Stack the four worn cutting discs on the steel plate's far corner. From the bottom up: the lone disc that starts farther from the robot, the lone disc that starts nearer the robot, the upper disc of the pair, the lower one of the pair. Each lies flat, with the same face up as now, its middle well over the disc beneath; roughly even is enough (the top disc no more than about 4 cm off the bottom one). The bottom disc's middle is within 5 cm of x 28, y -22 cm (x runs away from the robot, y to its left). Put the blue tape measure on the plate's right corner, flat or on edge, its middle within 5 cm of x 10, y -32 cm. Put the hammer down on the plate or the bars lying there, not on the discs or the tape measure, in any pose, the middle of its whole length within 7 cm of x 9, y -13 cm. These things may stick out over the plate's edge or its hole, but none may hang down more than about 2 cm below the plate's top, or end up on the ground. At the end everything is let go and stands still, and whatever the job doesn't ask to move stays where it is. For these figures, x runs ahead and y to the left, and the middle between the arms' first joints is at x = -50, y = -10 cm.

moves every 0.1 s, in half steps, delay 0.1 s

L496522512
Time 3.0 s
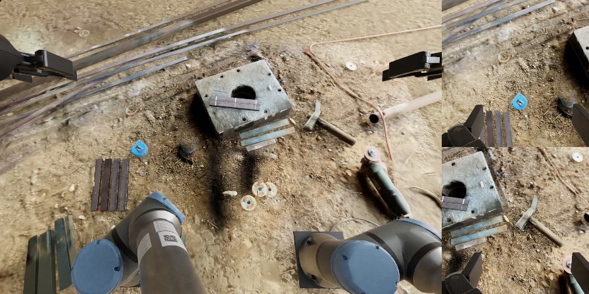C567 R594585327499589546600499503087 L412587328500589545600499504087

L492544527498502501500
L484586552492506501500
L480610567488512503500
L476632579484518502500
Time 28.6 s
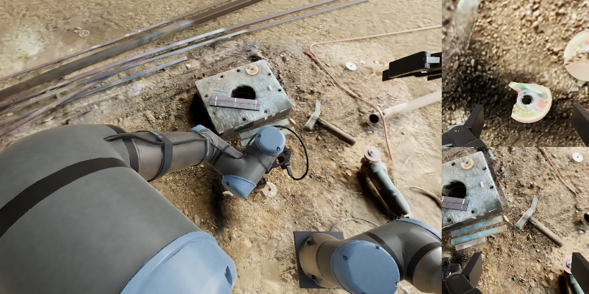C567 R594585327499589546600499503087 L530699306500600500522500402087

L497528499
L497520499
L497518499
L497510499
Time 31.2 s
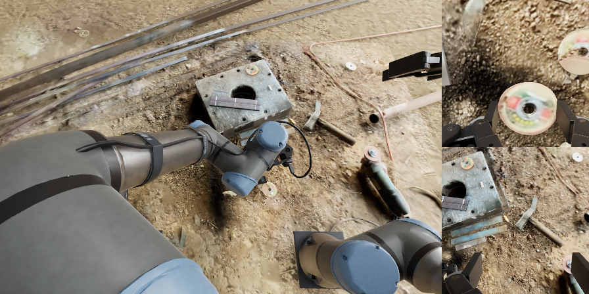C567 R594585327499589546600499503087 L529691306500600500522500402061

L500476504
L500452506
L501416540
L503402572
L504412617
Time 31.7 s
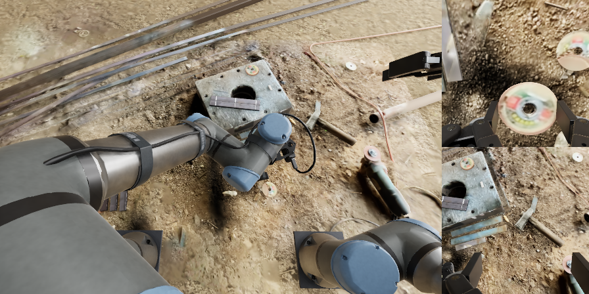C567 R594585327499589546600499503087 L530681309500600499521500402061

L506436631
L505466649
L505480649
L504494654
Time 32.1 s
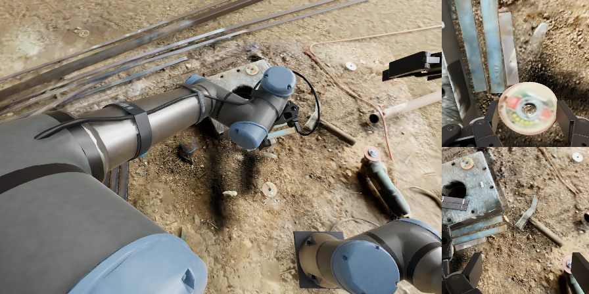C567 R594585327499589546600499503087 L531670333500600500522500402061

L506498653
L506502653
L506500653
L506502653
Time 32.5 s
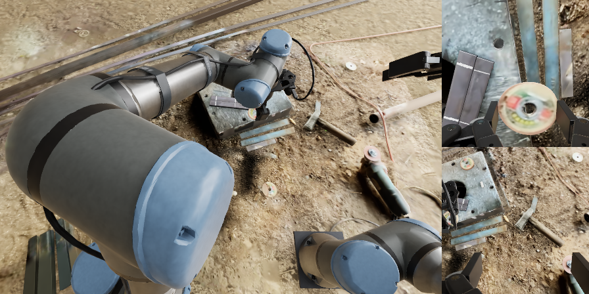C567 R594585327499589546600499503087 L532669361500600500522500402061

L504504654
L504506654
L504506654
L506512653
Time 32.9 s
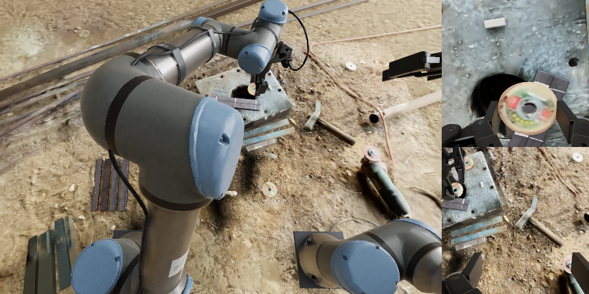C567 R594585327499589546600499503087 L533670393500600500522500402061

L505520651
L504532632
L502540616
L502546579
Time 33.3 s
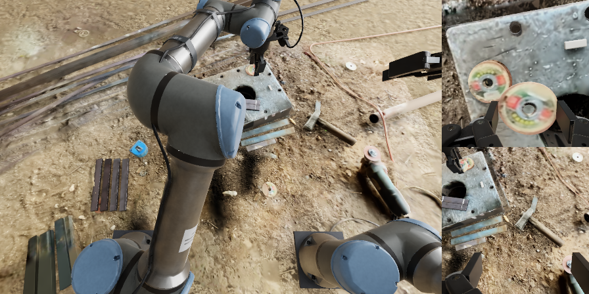C567 R594585327499589546600499503087 L534673415500600500522500402061

L502548558
L501542528
L499534518
L498526505
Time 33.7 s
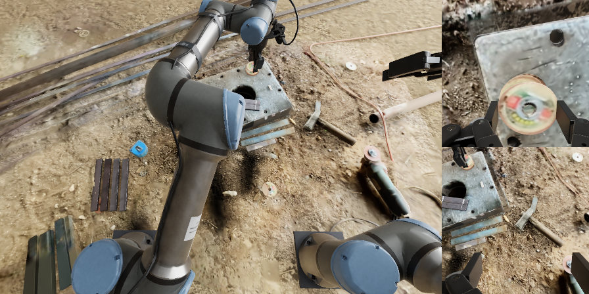C567 R594585327499589546600499503087 L535680425500600500522500402061

L500522504
L499512503500500500527
L498508501500500500527
L498504501500500500527
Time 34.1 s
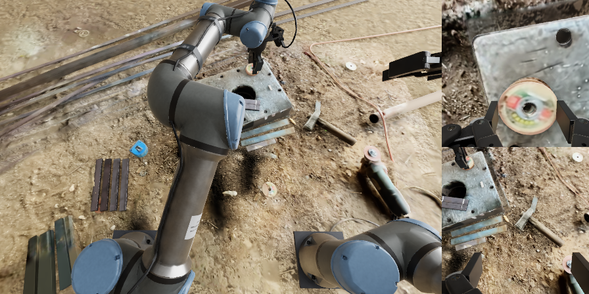C567 R594585327499589546600499503087 L535683426500600500522500402066

L499502498500500500515
hold
hold
hold
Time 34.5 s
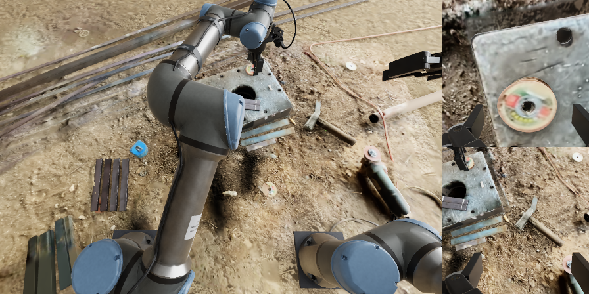C567 R594585327499589546600499503087 L535684426500600500521500402087

hold
L501476491
L501454482
L506438435
L511440394
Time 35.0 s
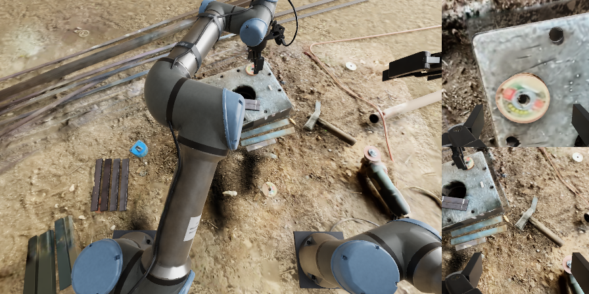C567 R594585327499589546600499503087 L535678422500600500522500402087

L515454358
L515470351
L516486344
L516492344
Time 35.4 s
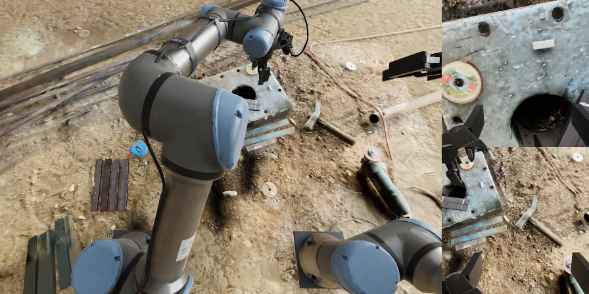C567 R594585327499589546600499503087 L537672399500600500521500402087

L516496344
L515500345
L514498343
L514500343
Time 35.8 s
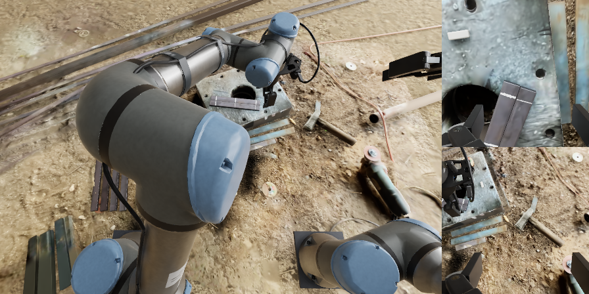C567 R594585327499589546600499503087 L539671371500600500521500402087

L516500342
L516500344
L516500344
L514500343
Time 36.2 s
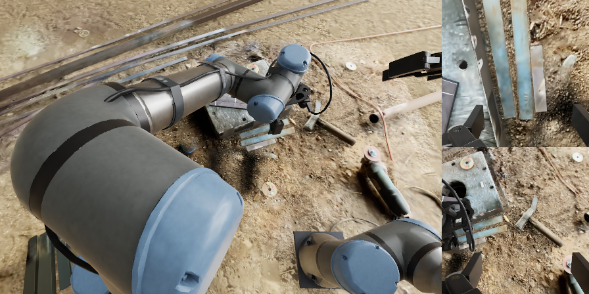C567 R594585327499589546600499503087 L543671340500600500521500402087

L514506343
L515512345
L514528349
L512540350
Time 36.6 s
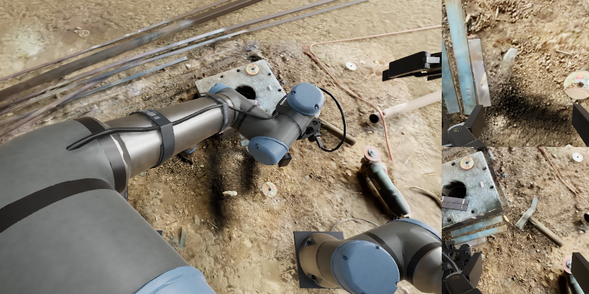C567 R594585327499589546600499503087 L545672315500600500521500402087

L511570373
L510594392
L505594438
L501580465
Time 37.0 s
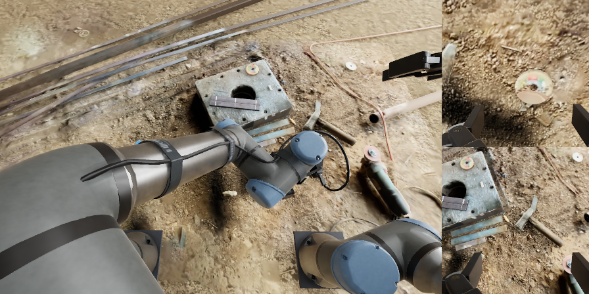C567 R594585327499589546600499503087 L547684293500600500521500402087

L500542494
L498522496
hold
hold
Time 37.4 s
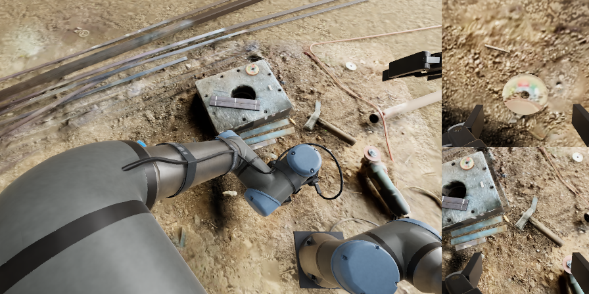C567 R594585327499589546600499503087 L547692291500600500521500402087

L498520501496500500500
L497538503491500499500
L498548501489500500500
L498546501489500500500
L500536500
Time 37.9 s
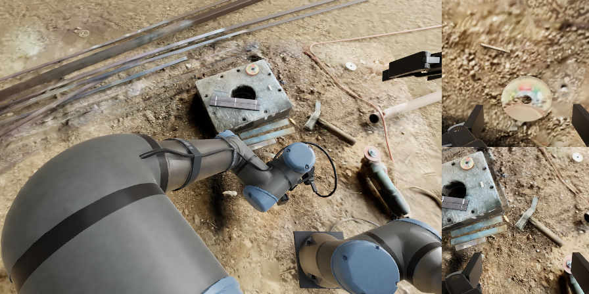C567 R594585327499589546600499503087 L547697291500600495521495402087

L501530502
L502518499
L499516498
L499510498
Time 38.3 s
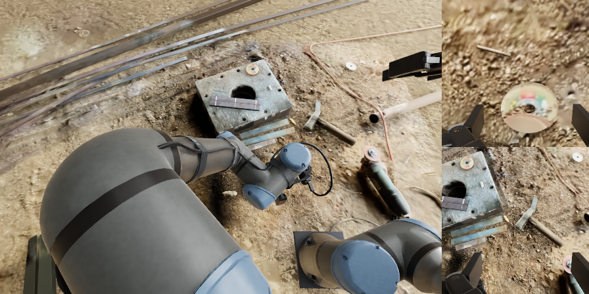C567 R594585327499589546600499503087 L547702291500600493521493403087

L498506496
L499504498
hold
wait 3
L499500498500500500468
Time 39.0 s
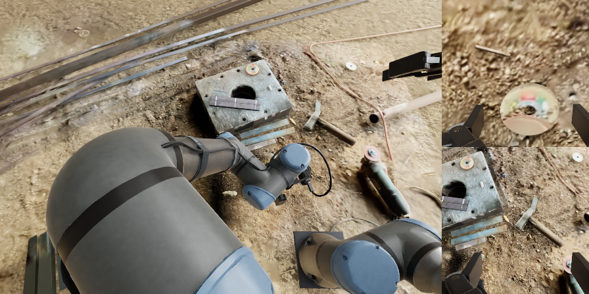C567 R594585327499589546600499503087 L547703291500600493521493403087

L499500498500500500468
L499500498500500500469
L500498500500500500487
L499496498
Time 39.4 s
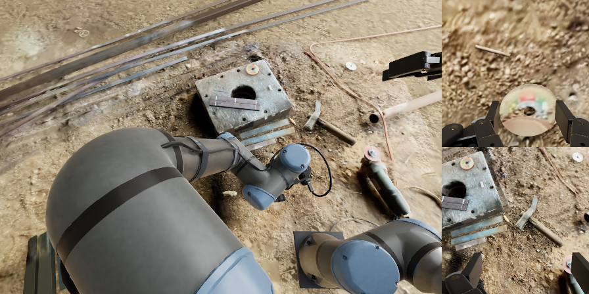C567 R594585327499589546600499503087 L547703291500600493521493403058

hold
L500496500
L501496502
L501496502
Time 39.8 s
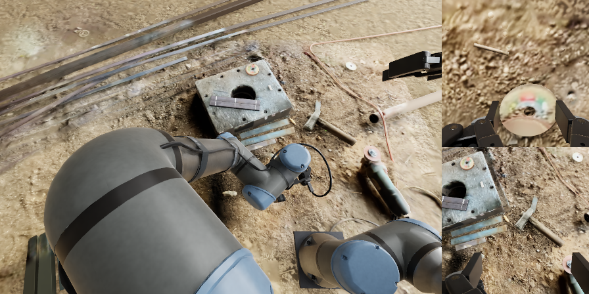C567 R594585327499589546600499503087 L546703291500600493521493403058

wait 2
L500472500
L500446500
L503428501502500499490
L503432501
L501458502
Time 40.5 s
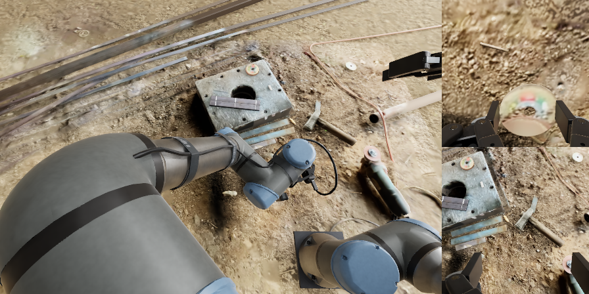C567 R594585327499589546600499503087 L547692291500600493521493403058

L500480500
hold
hold
L500476504
L499452509
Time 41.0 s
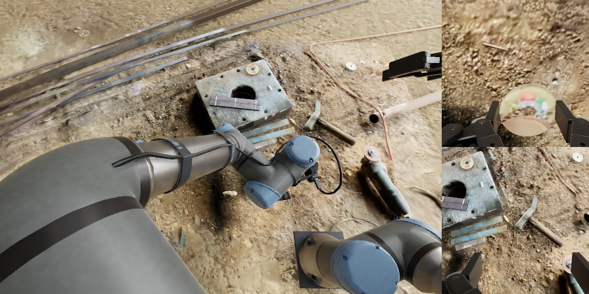C567 R594585327499589546600499503087 L547689291500600493521493403058

L496418543
L493404574
L489414617
L488436635
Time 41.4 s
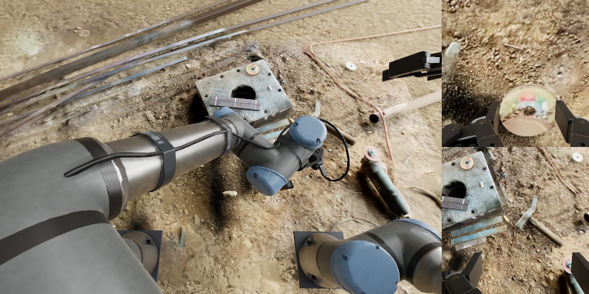C567 R594585327499589546600499503087 L546676299500600493521494403058

L486466651503500501490
L485480653
L485496653
L484500656503500501490
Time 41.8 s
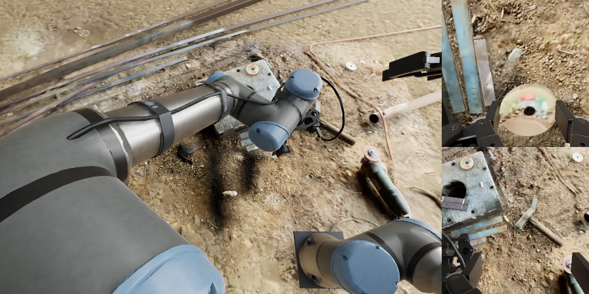C567 R594585327499589546600499503087 L544669326500600495521495402058

L485502655
L484502656504500500490
L485502655
L483504654
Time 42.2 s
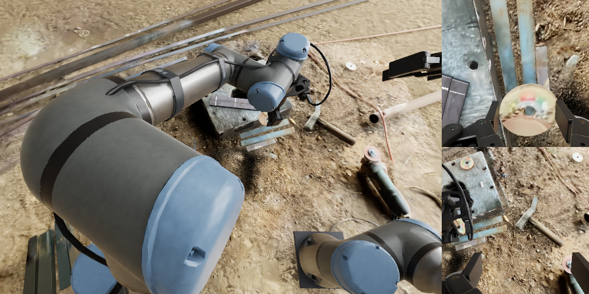C567 R594585327499589546600499503087 L541668357500600497521497402058

L485504655503500501490
L483506654
L485506655
L483508654503500501490
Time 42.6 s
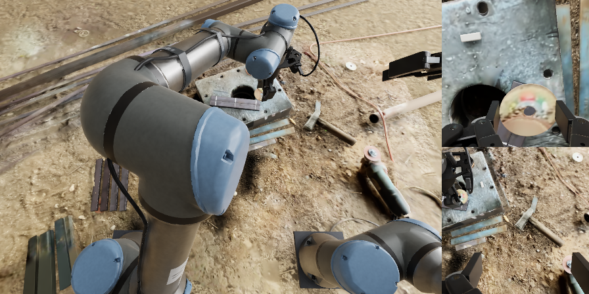C567 R594585327499589546600499503087 L538668385500600499521499402058

L485514653
L484522651
L487532637
L488542619
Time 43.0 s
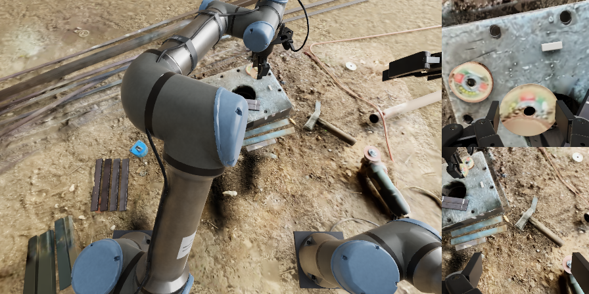C567 R594585327499589546600499503087 L536670409500600500521500402058

L490548582
L492548559
L494542528
L497536519
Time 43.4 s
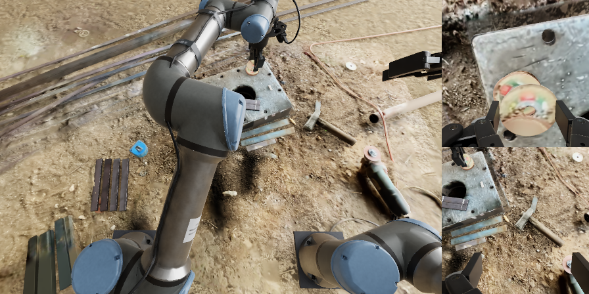C567 R594585327499589546600499503087 L535678424500600500521500402058

L498530505
L498524505
L499514503500500500529
L498510501500500500529
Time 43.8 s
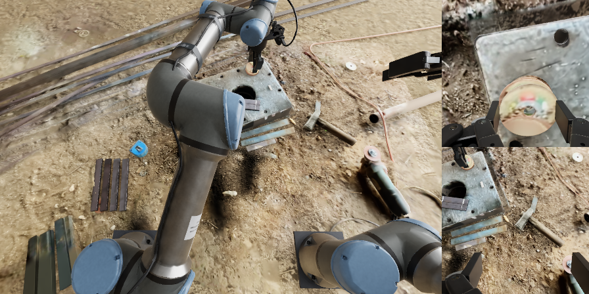C567 R594585327499589546600499503087 L535682426500600500521500402058

L498506501500500500529
L497506499500500500517
hold
hold
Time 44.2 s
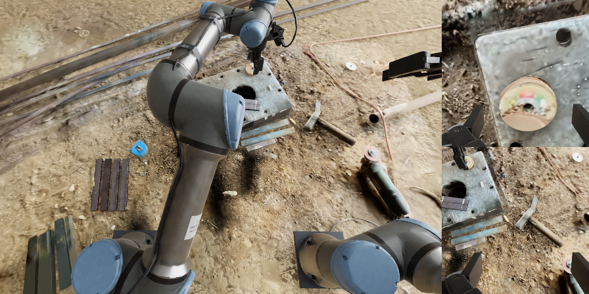C567 R594585327499589546600499503087 L535683426500600500521500402087

hold
hold
L491478495
L484456487
L448442458500498500500
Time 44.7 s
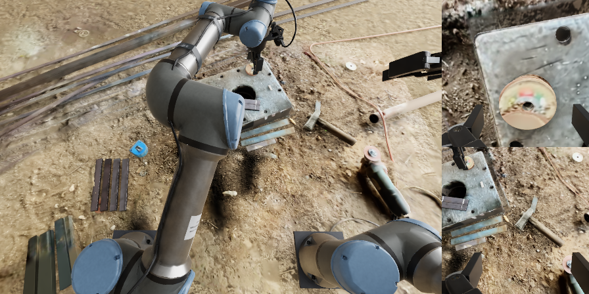C567 R594585327499589546600499503087 L533680425500600500521500402087

L417446434498496501500
L389458413500488500500
L383470409500482500500
L378488403500476500500
